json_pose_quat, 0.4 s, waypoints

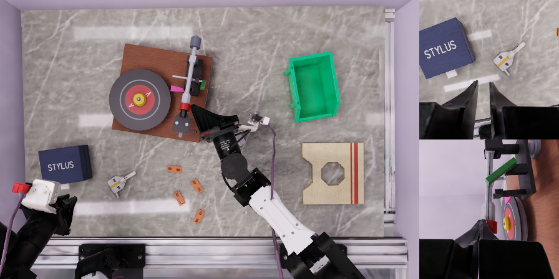R 436 36 150, 93 34 -13, -12 -5 -99, 0. L 216 344 192, 62 -13 -77, -21 -98 0, 14. Camera 359 1 856, 0 1 -100, 0 -100 -1
{"right": {"position": [0.436, 0.036, 0.150], "rotation": [0.541, -0.617, 0.428, -0.379], "gripper": 0.000}, "left": {"position": [0.216, 0.344, 0.192], "rotation": [0.036, 0.935, -0.098, 0.338], "gripper": 0.014}}

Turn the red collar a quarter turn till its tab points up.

{"right": {"position": [0.439, 0.037, 0.161], "rotation": [0.398, -0.720, 0.363, -0.436]}, "left": {"rotation": [0.037, 0.935, -0.099, 0.339], "gripper": 0.015}}
